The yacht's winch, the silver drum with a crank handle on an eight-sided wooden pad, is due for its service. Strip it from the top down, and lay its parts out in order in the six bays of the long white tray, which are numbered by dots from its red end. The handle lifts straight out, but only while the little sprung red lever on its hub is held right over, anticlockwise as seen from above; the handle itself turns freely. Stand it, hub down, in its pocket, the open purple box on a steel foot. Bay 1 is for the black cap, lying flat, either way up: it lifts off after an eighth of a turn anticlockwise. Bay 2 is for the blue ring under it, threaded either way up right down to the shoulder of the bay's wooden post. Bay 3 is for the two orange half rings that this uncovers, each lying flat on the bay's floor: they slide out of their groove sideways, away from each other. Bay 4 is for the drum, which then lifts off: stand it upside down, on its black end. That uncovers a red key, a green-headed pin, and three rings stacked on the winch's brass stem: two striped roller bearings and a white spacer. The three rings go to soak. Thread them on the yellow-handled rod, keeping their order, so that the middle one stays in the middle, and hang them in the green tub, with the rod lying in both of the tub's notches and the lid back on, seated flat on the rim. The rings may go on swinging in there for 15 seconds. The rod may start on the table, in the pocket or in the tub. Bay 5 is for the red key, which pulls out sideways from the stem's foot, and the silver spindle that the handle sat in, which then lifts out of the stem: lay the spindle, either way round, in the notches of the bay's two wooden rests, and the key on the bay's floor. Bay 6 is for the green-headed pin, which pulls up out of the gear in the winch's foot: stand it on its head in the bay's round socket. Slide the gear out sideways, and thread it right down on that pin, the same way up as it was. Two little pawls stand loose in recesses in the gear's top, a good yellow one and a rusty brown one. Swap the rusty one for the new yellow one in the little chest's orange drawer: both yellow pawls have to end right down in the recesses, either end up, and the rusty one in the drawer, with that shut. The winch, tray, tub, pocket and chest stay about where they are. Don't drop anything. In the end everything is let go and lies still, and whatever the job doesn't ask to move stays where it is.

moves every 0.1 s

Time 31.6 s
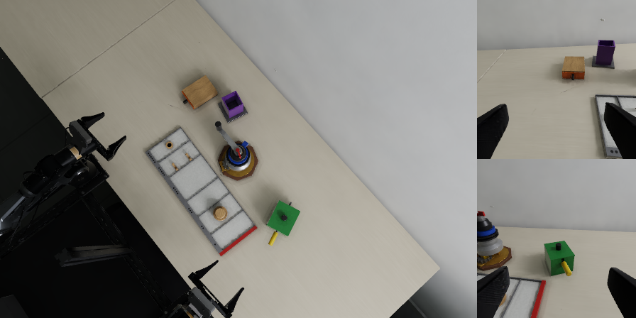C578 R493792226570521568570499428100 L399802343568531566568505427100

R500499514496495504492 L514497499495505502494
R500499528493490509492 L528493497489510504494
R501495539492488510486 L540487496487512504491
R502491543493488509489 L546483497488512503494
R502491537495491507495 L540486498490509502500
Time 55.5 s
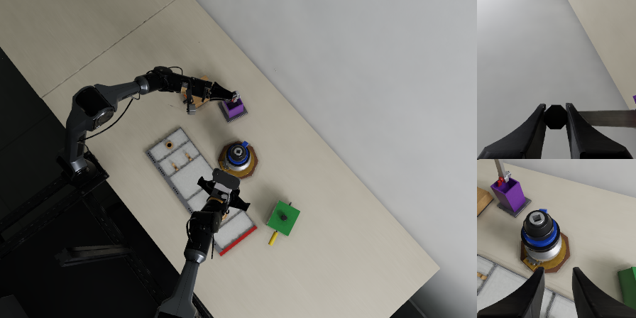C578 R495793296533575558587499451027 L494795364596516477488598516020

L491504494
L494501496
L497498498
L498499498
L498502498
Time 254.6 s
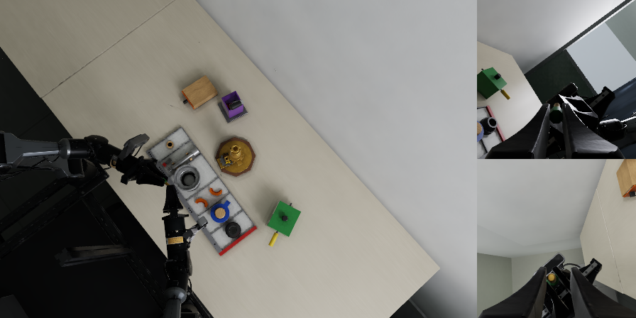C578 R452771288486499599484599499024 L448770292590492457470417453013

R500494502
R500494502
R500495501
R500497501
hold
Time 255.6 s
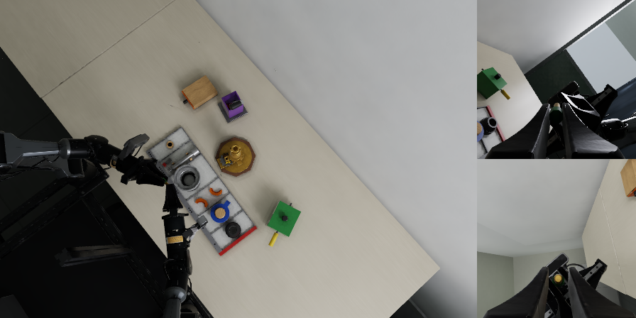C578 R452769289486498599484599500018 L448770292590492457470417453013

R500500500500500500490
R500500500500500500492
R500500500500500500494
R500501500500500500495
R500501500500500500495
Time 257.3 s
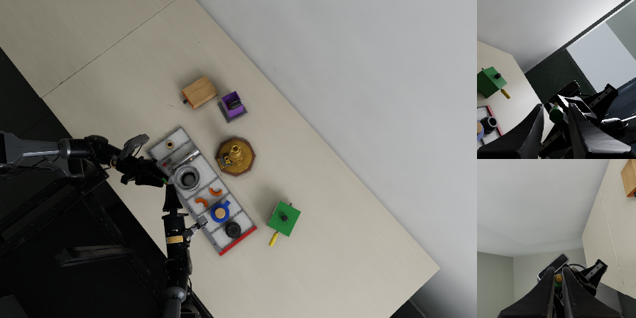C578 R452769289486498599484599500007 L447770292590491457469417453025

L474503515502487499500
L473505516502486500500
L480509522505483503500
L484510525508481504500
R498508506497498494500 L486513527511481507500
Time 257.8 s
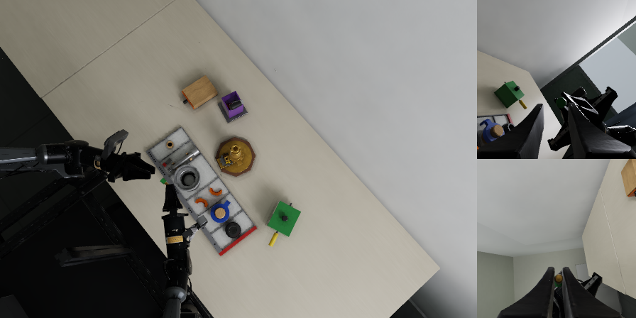C578 R452769289486498599484599500007 L438770299597493476480421442025

R495516513495495488500 L488515529512481510500
R493522518493492482500 L489516527513483513500
R493525519492491478500 L489516525513485515500
R493526519492490477500 L490512524513487516500
R494527519492489476500 L490510523513489517500
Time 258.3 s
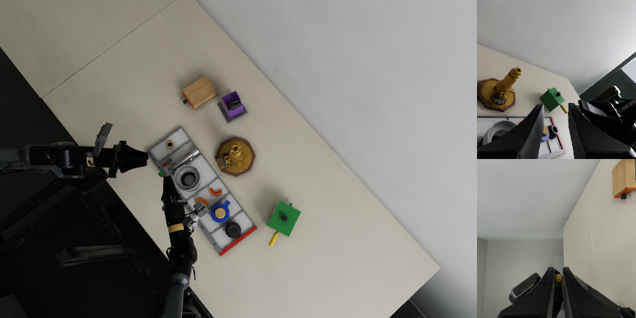C578 R449777296475510596506599492007 L433775310599512499508431428025

R495527519492489476500 L490510523514491519500
R495528519493490476500 L489511524514492520500
R496528519493491477500 L488512524515495521500
R497527519493491477500 L487512523513497521500
R498527519494493477500 L487512523512499521500
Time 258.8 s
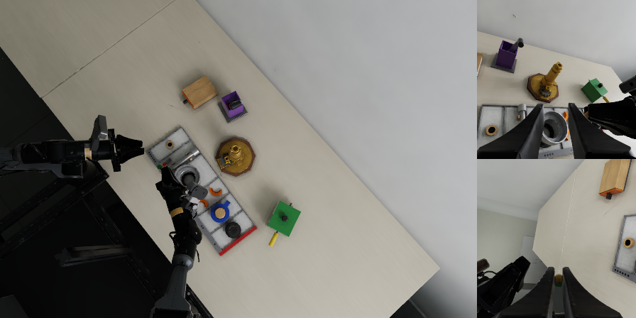C578 R445787305466527590536592486007 L428779320592537515533451419025

R499527519495494476500 L487512522512501521500
R498527519496495475500 L488514522511503521500
R497526519496495475500 L488515522511503520500
R496525519496497474500 L488515523511504519500
R497525519496498474500 L488514524510503517500
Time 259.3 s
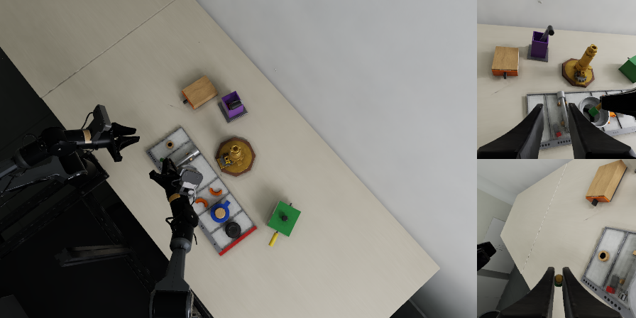C578 R444797313470542586564575486007 L422784331579557524543476413025

R499524518495499473500 L487513525510503515500
R501523518494500474500 L487513526510502514500
R501522517492501475500 L488513526510502513500
R501522517491500475500 L488512526510502512500
R500522516488498477500 L492508517507502508500
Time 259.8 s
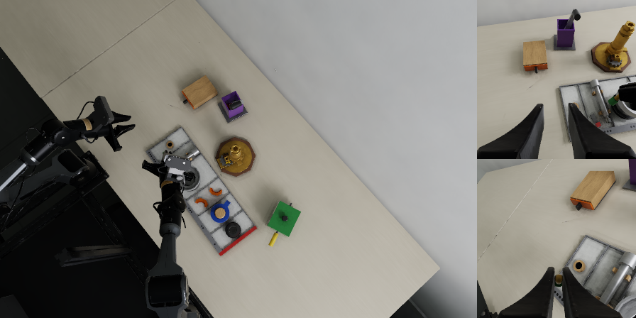C578 R442807321485557581586548482007 L416788342568565533545497411025

R500522514487496478500 L497505508503502504500
R499522513485493480500 L501503501
R498522512484491481500 L502503500
R495523512483487484500 L501503499
R493523512483485485500 L501503499
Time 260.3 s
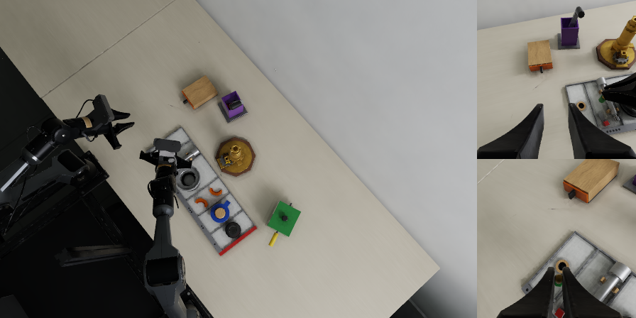C578 R440815329493574567597522486007 L415789343568566534544500410025

R493524512485483486500 L501502499
R494524512487483486500
R495522511490484488500
R496520509492487490500
R497516506494490492500
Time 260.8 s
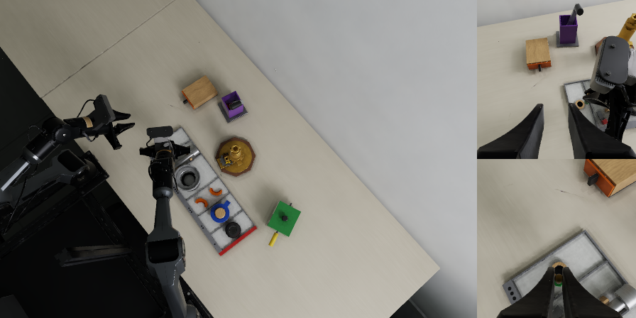C578 R438825335493583555600505506007 L416789343567566532544499410025

R498509503495494495500
R499507500496496496500
R500507498496497497500
R500508498496498498500
R500508498496498498500
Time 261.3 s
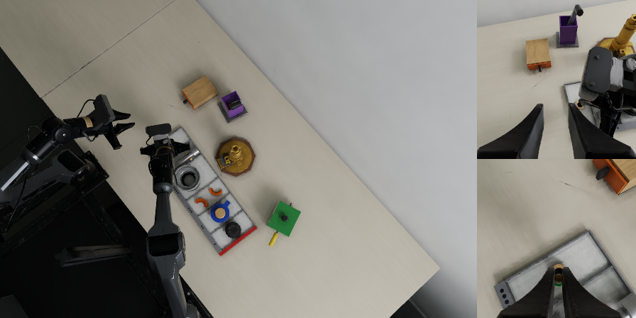C578 R438830336493586551599502510007 L416789343567566533544499410025

R500508498496498498500
R500507498496498497500
R500505497496498498500
R500502497497499498500
R501500497
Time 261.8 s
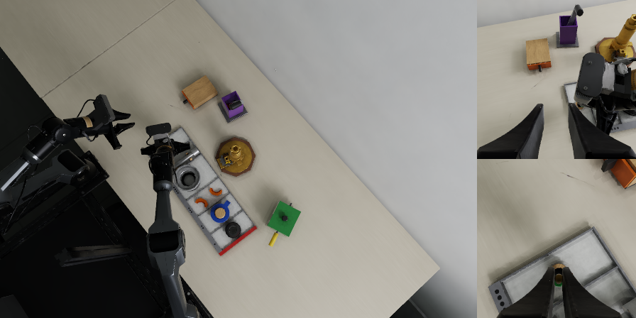C578 R437833337494587548599501512007 L416789343567566533544499410025

R501499497
R501498497
R501498497
R501498497
R501498497
R501497499
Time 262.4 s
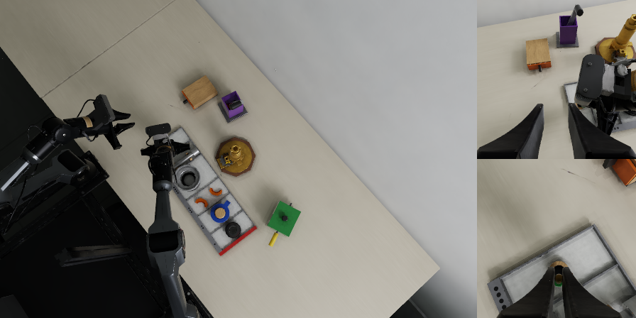C578 R438833336494588547599500512007 L416789343567566533544499410025

R500497500
R500497500
R500497500
R500497500
hold
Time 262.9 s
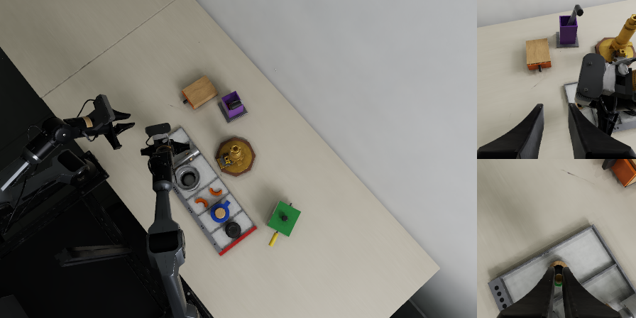C578 R438832336494588547599500512007 L416789343567566533544499410025

hold
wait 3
R500503502
R499505505
R499506505
R500508503
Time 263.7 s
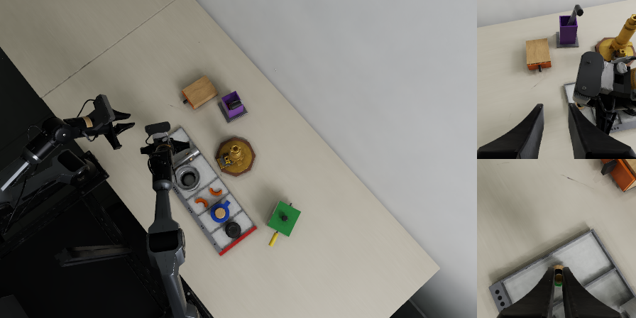C578 R437832337494588548599500512007 L416789343567566533544499410025

R500509501
R500509501
R500508502
R500507503
R500507504
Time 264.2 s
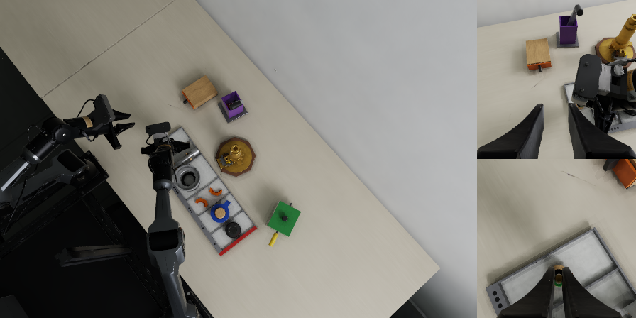C578 R437833337494588548599500512007 L416789343567566533544499410025

R500507504
R500507503
R500508501
R500507500504500501500
R500507499509500502500
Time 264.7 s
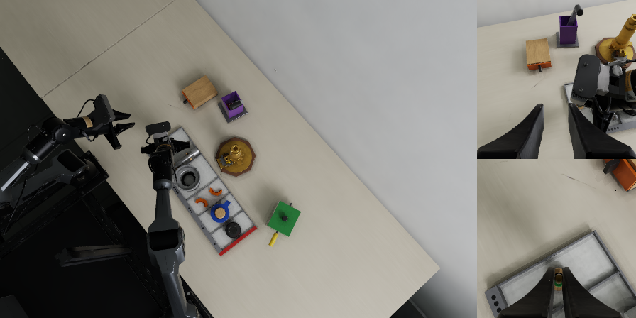C578 R437834338494586550599500512007 L416789343567566533544499410025

R500508498513500502500
R501508498514500502500
R501508498509500502500
R500505499505500501500
R501503500
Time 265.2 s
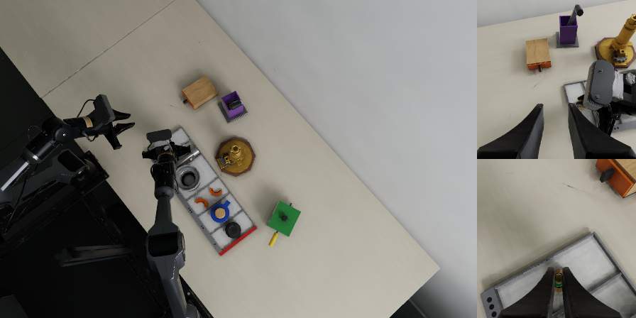C578 R437835337492579561599500512007 L416789343567566533544499410025

R501503500
R501503500
R501503500
R501503500
R501503500
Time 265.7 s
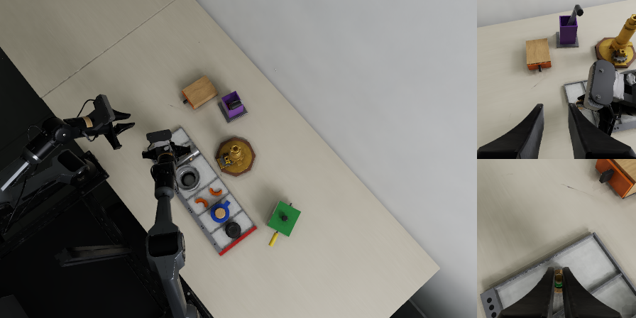C578 R437835337492578562599500512007 L416789343567566533544499410025

R500503499
R500503499
R500503499
R500502500
R500502500
R500502500
R500502500
R500502499
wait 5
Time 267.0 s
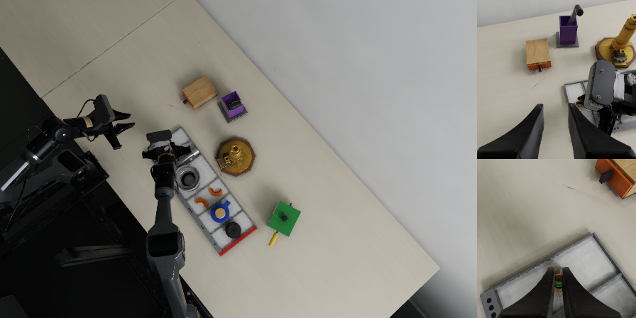C578 R437835337492578562599500512007 L416789343567566533544499410025

R500502500499500500519
R500501500500500500519
R500500500500500500511
R500495501
R500494502
R500494502
R502482493
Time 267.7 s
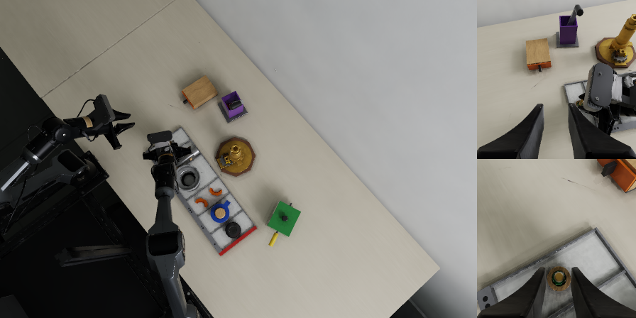C578 R437837336493579561599500512025 L416789343567566533544499410025

R505470485502501500500
R506463479
R511467474503503500500 L508509508498499504500
R514474469503504500500 L515518515496498507500
R517479466503504500500 L521523521495497509500
